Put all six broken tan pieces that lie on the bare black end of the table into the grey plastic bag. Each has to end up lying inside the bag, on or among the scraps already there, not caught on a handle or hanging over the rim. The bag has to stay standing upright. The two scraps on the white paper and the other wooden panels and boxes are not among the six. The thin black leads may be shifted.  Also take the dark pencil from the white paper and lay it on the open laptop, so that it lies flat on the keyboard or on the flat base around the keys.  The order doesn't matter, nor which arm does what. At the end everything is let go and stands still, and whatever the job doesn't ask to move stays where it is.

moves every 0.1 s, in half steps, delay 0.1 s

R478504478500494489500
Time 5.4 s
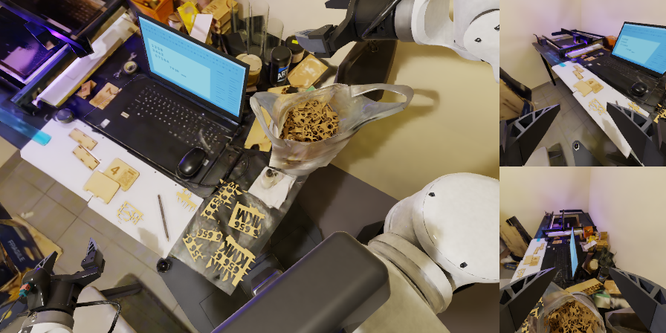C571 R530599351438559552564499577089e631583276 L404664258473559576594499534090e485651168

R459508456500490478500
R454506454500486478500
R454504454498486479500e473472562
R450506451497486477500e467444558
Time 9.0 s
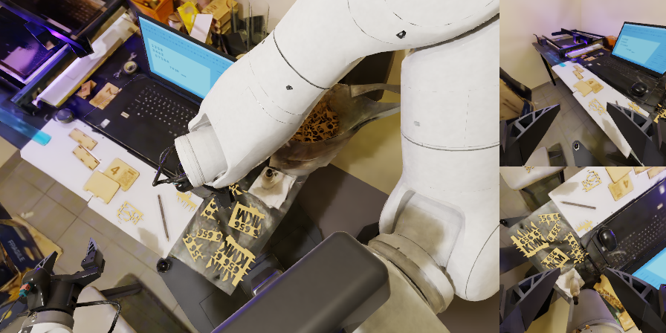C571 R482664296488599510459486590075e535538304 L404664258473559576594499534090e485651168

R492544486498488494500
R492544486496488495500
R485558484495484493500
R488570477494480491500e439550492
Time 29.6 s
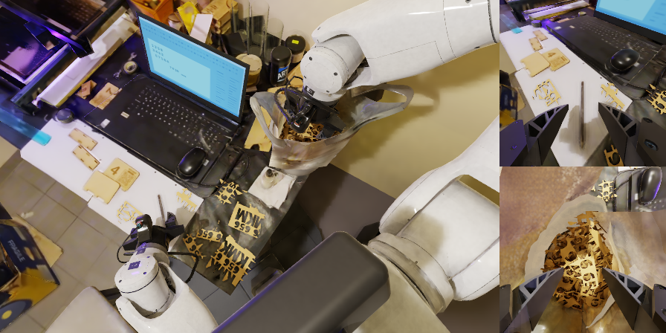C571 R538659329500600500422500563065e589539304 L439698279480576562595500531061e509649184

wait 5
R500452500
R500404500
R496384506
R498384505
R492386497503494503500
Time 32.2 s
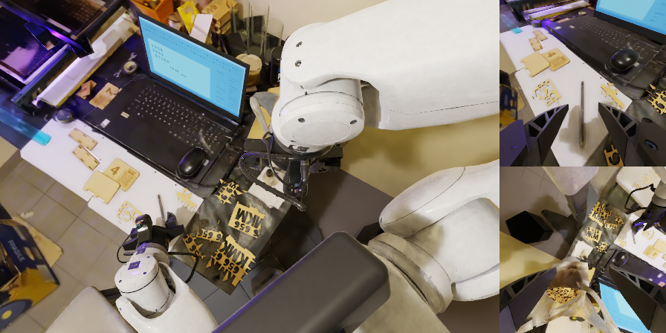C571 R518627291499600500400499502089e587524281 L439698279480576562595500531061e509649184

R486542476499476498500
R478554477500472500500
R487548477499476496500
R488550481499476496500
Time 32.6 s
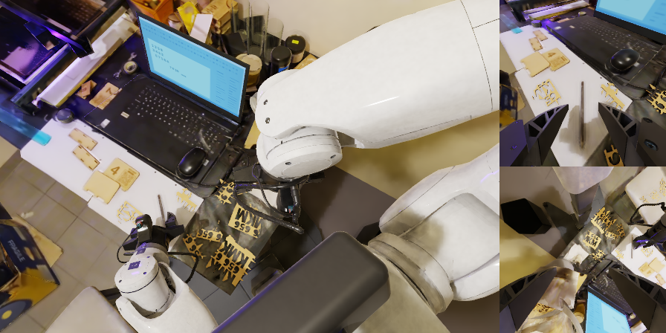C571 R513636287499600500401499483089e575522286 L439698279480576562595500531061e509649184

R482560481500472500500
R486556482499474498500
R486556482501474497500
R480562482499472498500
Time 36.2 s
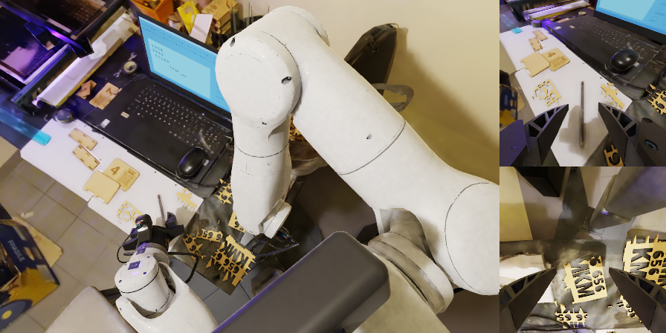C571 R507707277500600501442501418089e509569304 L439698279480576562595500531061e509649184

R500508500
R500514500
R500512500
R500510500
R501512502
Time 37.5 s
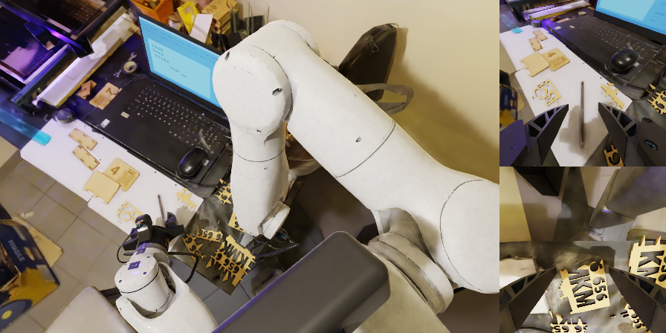C571 R507712276500600500442500418089e508574304 L439698279480576562595500531061e509649184

R501500502500500500472
R501500502500500500472
R500500500500500500484
R500500500500500500487
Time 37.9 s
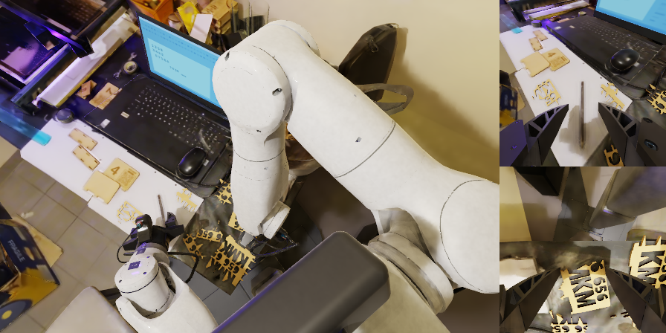C571 R507712276500600500442500418075e508573304 L439698279480576562595500531061e509649184

R500500500500500500487
R500500500500500500487
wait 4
R499478498
R498456494
R493424481
R490402470
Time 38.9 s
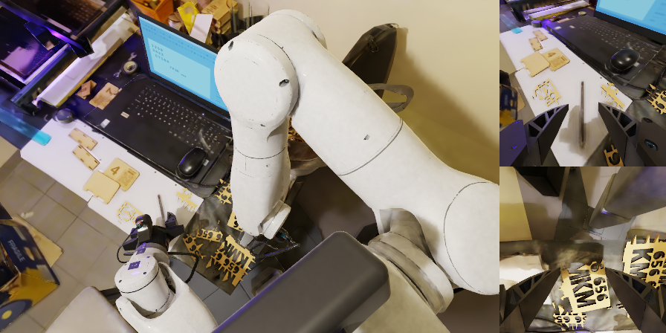C571 R507706276500600501442501419075e510568304 L439698279480576562595500531061e509649184

R486392465
R485392467498502501490
R488388477499510503490
R491386484499518503490e580406485
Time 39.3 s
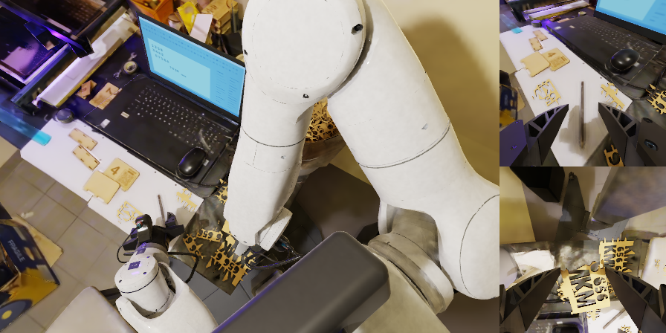C571 R505685269501600500440501420075e519549302 L439698279480576562595500531061e509649184

R500394494501528502490e589416486
R502402506501534504490
R506416510499536503490
R506426515499536503490
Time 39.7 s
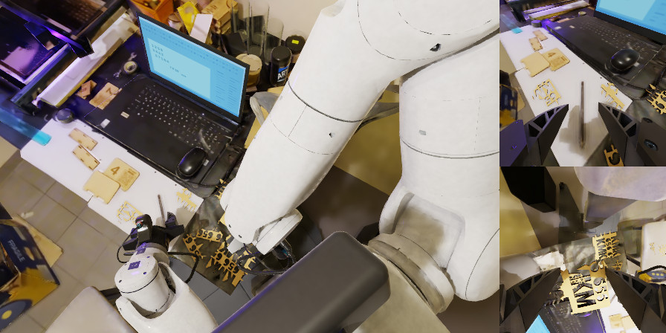C571 R506664269501600500424501435075e537534300 L439698279480576562595500531061e509649184

R507434519501536502490e585464485
R509438518501536502490e581468481
R510440520501536502490
R511442522501536502490
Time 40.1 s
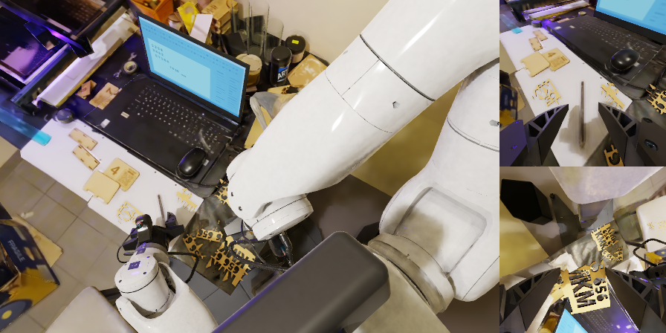C571 R508650273501600500409501459075e554527298 L439698279480576562595500531061e509649184

R509442522501536502490
R509442522501538502490
R507442523501538502490
R509442522501536502490
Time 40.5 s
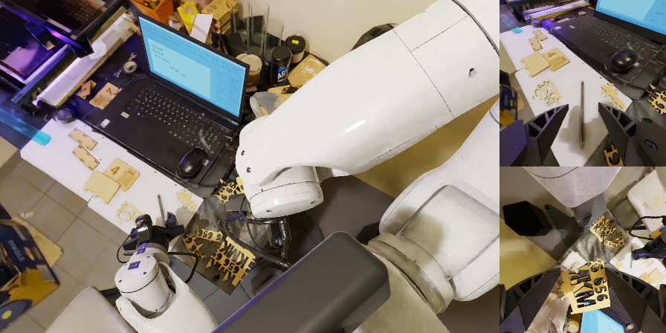C571 R511639277501600500401501485075e569526295 L439698279480576562595500531061e509649184

R510444526501536502490e563496468
R511448528499538503490e560498467
R514452535501538504490
R517454538501538502490
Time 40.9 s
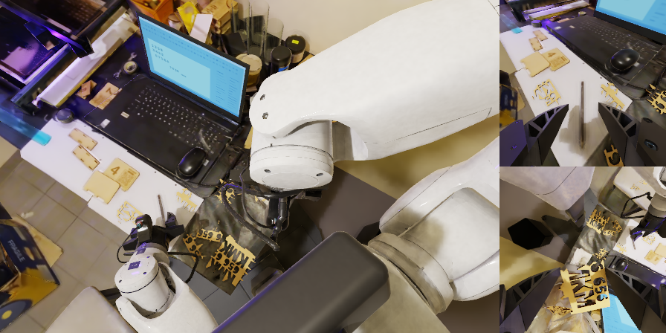C571 R514628283501600500401501512075e581525290 L439698279480576562595500531061e509649184

R520456544501538502490
R521460548501538502490
R524468555499536503490
R526476561499536503490
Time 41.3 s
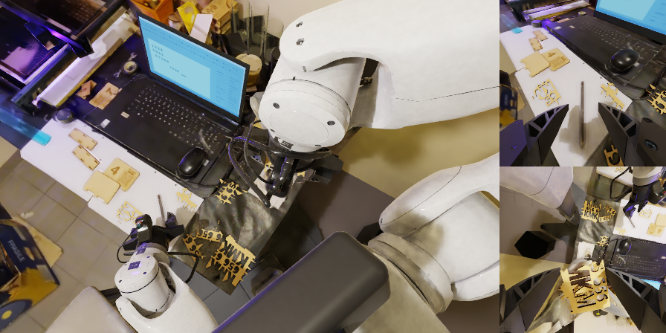C571 R519620292501600500408501539075e591527286 L439698279480576562595500531061e509649184

R518486540501524502490
R518492540500520500490e513500484
R527494556500524500490e511500485
R529494562500526500490
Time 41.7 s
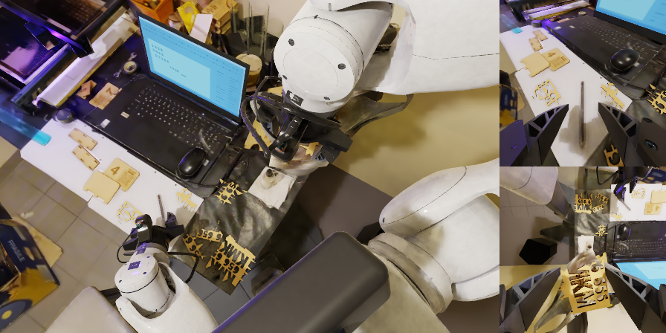C571 R523617302500600500417500556075e596529285 L439698279480576562595500531061e509649184

R530496559498524501490
R529500562500524500490
R530502563501524502490
R520502539500516500490
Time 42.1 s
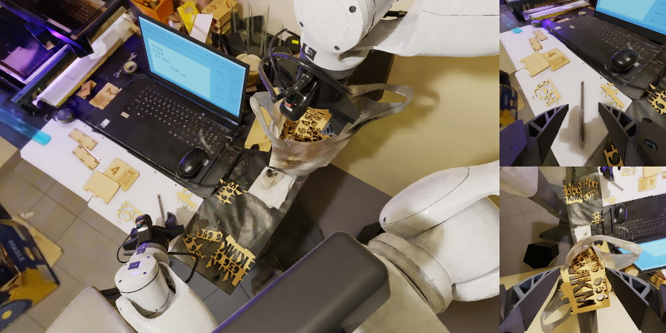C571 R530617315500600500428500569075e598530284 L439698279480576562595500531061e509649184

R516516535498514501490e490494497
R522534545498518501490e488494507
R528542549499520498490
R517556532500512500490
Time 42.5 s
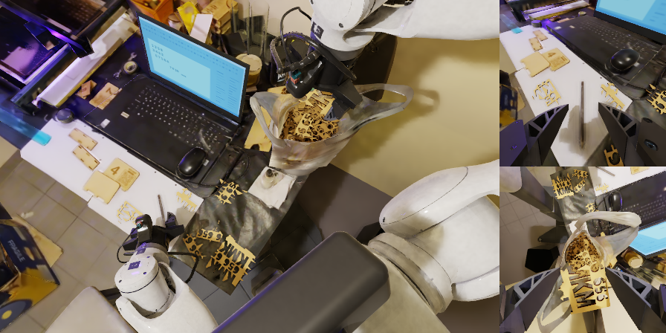C571 R534621325500600500437500578075e597530286 L439698279480576562595500531061e509649184

R508568514498506501490
R507574501
R504546500
R502546495
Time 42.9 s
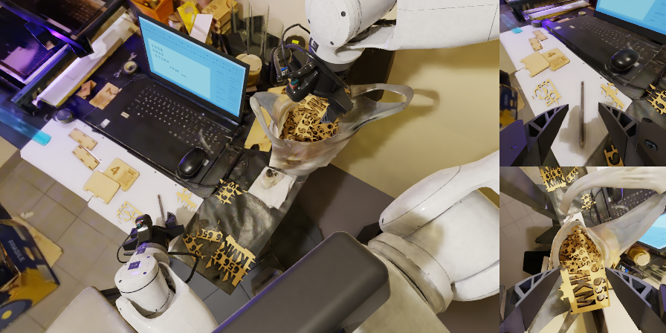C571 R536633328500600500440500580075e595533293 L439698279480576562595500531061e509649184

R499560498
R503570492
R502546495
R502538495
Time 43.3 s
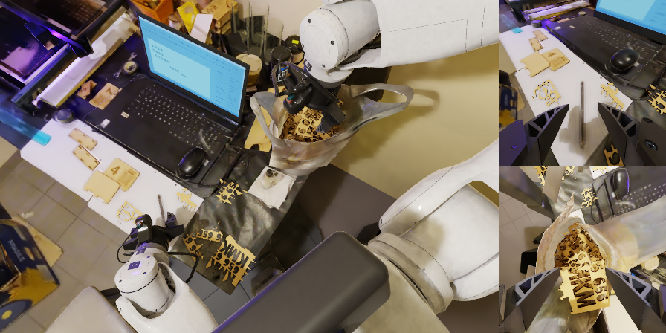C571 R536645329500600500441500580075e593536299 L439698279480576562595500531061e509649184

R499538498
R500536496
R500528496
R499522496
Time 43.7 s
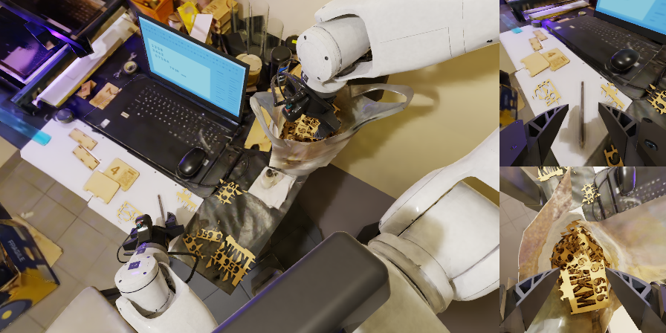C571 R536652329500600500441500580075e592539303 L439698279480576562595500531061e509649184

R499518496
R499514498
R499512498
R499510498
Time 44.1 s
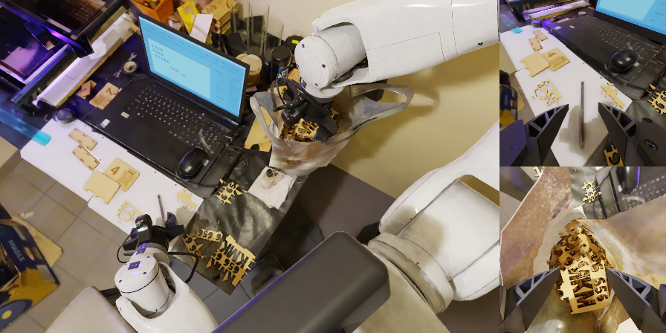C571 R536655328500600500441500580075e591540305 L439698279480576562595500531061e509649184

R499510498
R499512498
R499508498e491498504
R499504498500502500516e492496501
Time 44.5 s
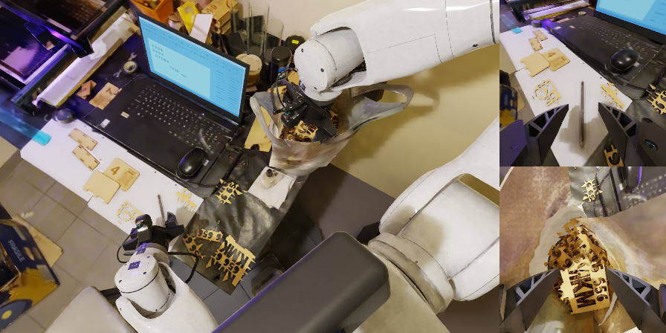C571 R536657328500600500441500580075e590541306 L439698279480576562595500531061e509649184

R500500500500502500516
R499500498500500500511
hold
hold
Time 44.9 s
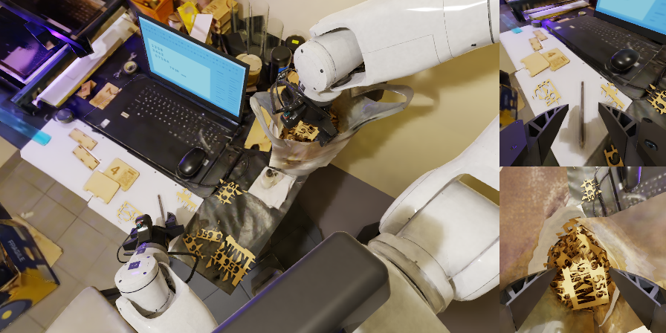C571 R536658328500600500441500581089e589540306 L439698279480576562595500531061e509650184

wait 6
L499498503e495502498
L494494507501500502500e486504491
L491486514506500504500e475506482
L490482519509500505500e466508475
L490482519507502506500e457508468
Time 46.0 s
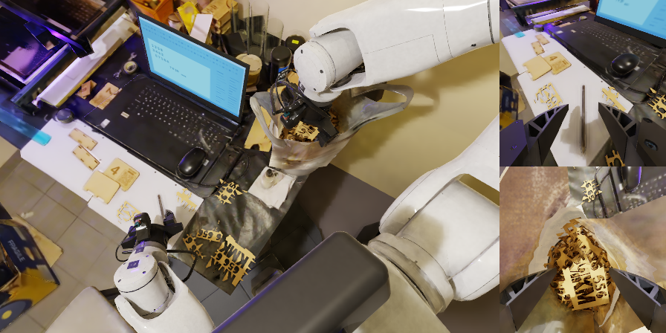C571 R536658328500600500441500581089e589540306 L437697281478574564595500532061e505650181

L491484516507502506500e449508464
L495486515506502504500e443504460
L501494508e437502461
L503498503500502500500e434498460
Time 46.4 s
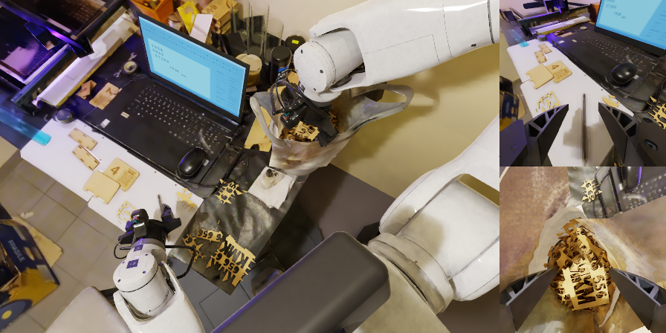C571 R536658328500600500441500581089e589540306 L436693284477570567595501532061e495651174

L505506496497502499500e435494461
L506512489495502498500e436492465
L507516484492502497500e440490468
L507520480490502497500e446488474
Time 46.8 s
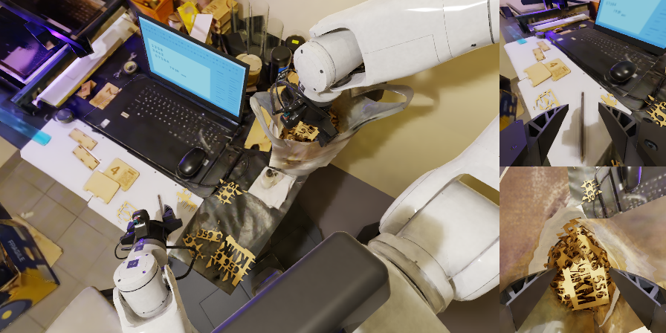C571 R536658328500600500441500581089e589540306 L437695283478572566595499532061e483650167

L504518479491502499500e455488479
L506516483491502499500e468490485
L504510488494502500500e480494493
L501504497e490498497
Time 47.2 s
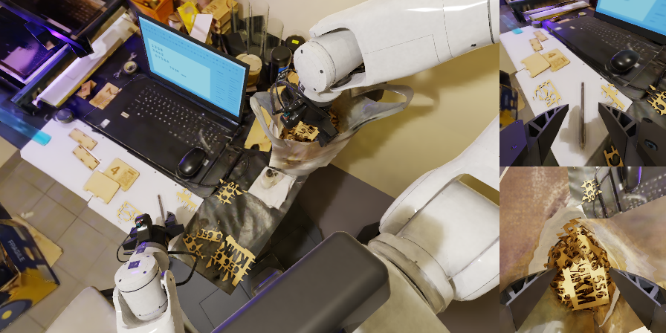C571 R536658328500600500441500581089e589540306 L439698279480576561595500531061e475648163

hold
hold
hold
hold
R500488500 L498506501500500500470
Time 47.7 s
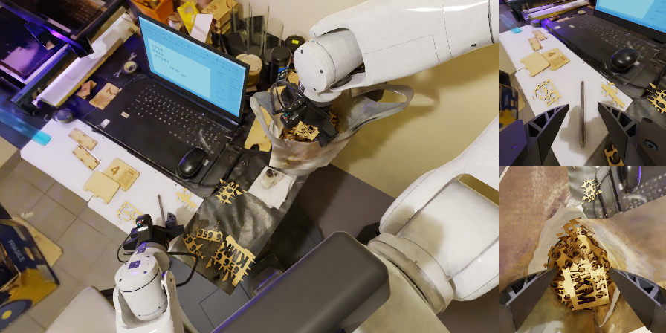C571 R536658328500600500441500581089e590540306 L439699279480577561595500531061e474648163

R500476500 L499514503500500500470
R501472502 L499516503500500500483
R503472501 L499516503
R502472499 L496516501
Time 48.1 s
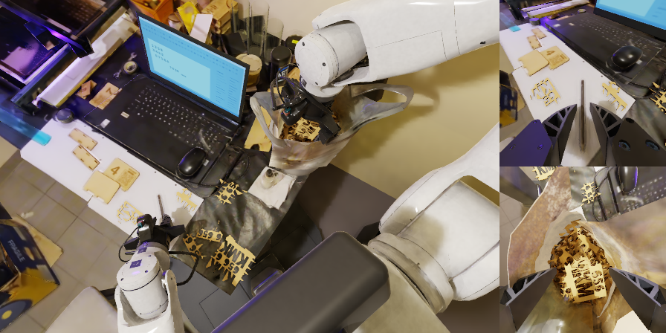C571 R536653328500600500441500581089e591538303 L438701280480576561595500531032e473648163

R500470500 L498518501e482498499
R500472500 L499518503e478496498
R501472502 L496516501
R501472502 L496514501
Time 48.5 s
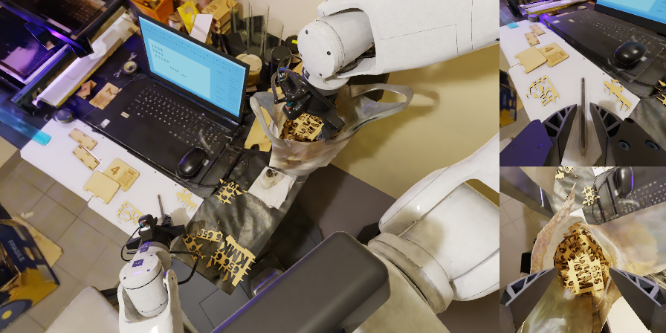C571 R536647328500600500441500581089e592536300 L438705280480576561595500531032e471648163

R499470503 L500514500
R499470503 L501514502
R500470504 L501514502
R499470503 L501512502
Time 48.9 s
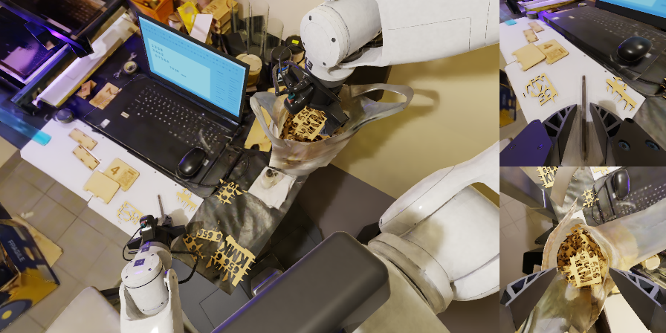C571 R536641328500600500441500581089e593534296 L437707280480576561595500531032e470648163

R499470503 L501514502e485496500
R499470503 L501514502e482496499
R499472503 L497512499
R497472499 L500508500
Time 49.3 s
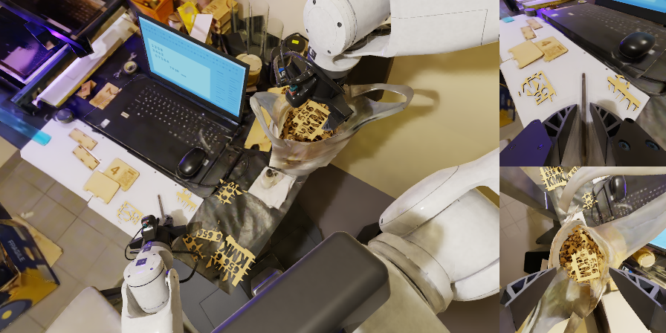C571 R536636328500600500441500581089e594533293 L438710280480576561595500531032e468648163

R497470497500498500500 L500506500
R496470495500496500500 L500504500
R496470495 L500504500
R496470495502496499500
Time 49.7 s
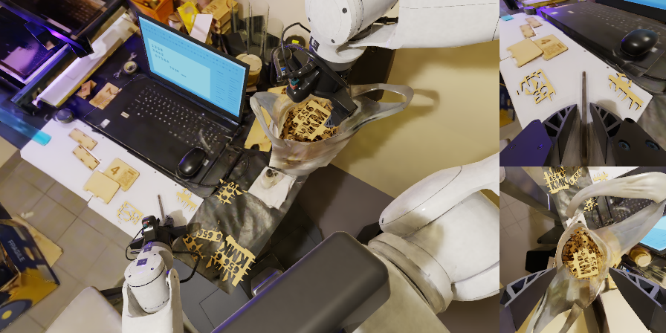C571 R535630327500600499440501580089e595531290 L437711280480576561595500531032e468648163

R496470495 L500504500
R496472495501496502500 Le485496500
R496474495 L501504502e484496498
R493480488500494500500e498492484 L500502500500502500469
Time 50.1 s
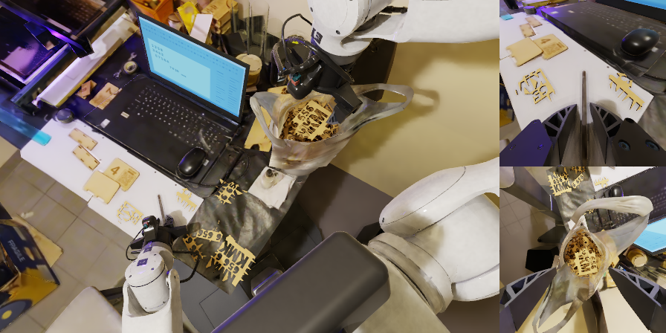C571 R535624325500600500438500578089e596530286 L437712280480576561595500531032e467647163

R490486480500490500500 L502502499499502498469
R491488478500488500500 L501502497499500498483
R492488475500488500500 L499502498500500500494
R490488476500490500500 L499502498500500500494
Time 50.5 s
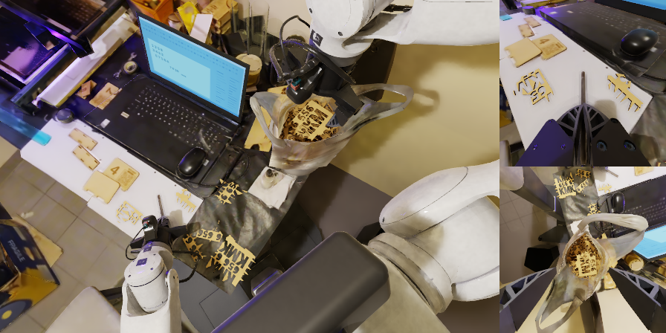C571 R533621321500600500433500574089e596529284 L437712281480576562595500530007e465647163

R490488474500490500500 L501502497500500500494
R490488476500488500500
R494492485500492500500
R493498483500494500500 Le487496499
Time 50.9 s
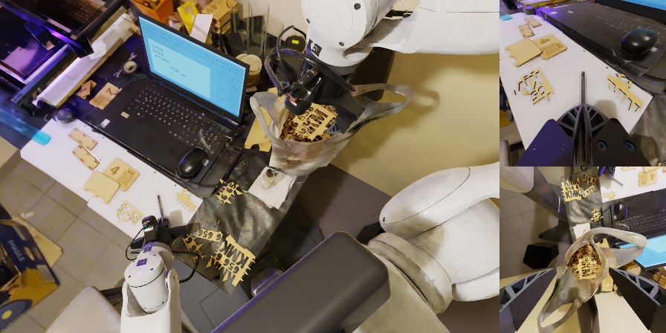C571 R531619317500600500428500569089e596529282 L437712281480576562595500530007e465647163

R490500476500490500500 Le485496500
R490500474500488500500
R490498474500488500500
R490498474500488500500e493492488
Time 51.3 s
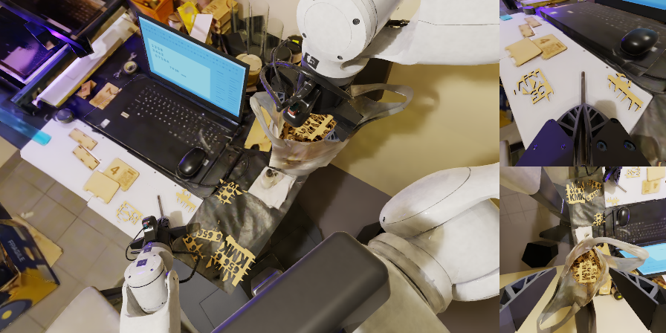C571 R529619312500600500423500564089e596528281 L437712280480576562595500530007e464647163

R490500474500488500500e493492488
R492500480502490499500
R489502478502488499500 L500492504
R486504476500486500500 L499482509e483498505
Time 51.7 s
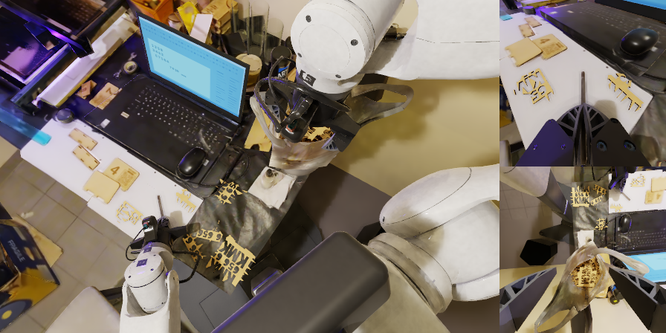C571 R527619307500600500418500558089e595527280 L437712280480576562595500530007e464647163

R487506473500486500500 L498474512e481498506
R488506475500486500500 L495468515
R488506475500486500500 L496470517
R489506478499488498500 L493472516
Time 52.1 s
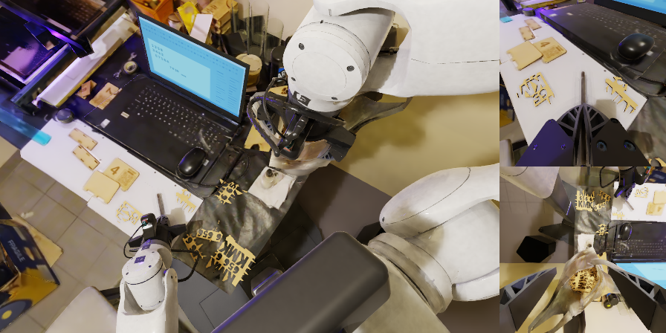C571 R524620302500600501413499549089e594526280 L438708281481577561595500530007e461646163

R489508483499488498500 L496472521
R488510487498488501500 L495472526
R490510487498490501500 L495470530e478504522
R490508487500490500500 L495470530e474504521
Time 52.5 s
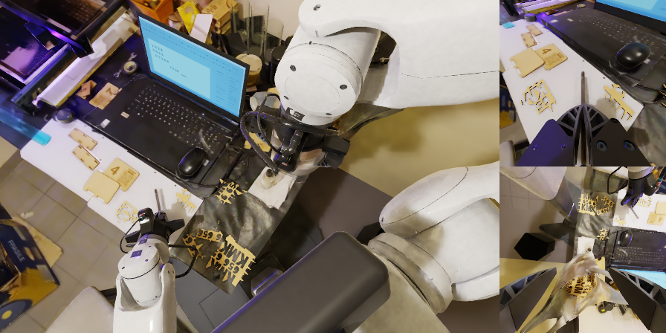C571 R522621299500600500409500542089e592526281 L437705284481577561595500530007e461648166

R490508487500490500500 L492472529
R490510487499490498500 L495472530
R490510487499490498500 L497472529
R490508487500490500500 L496472527e477502522
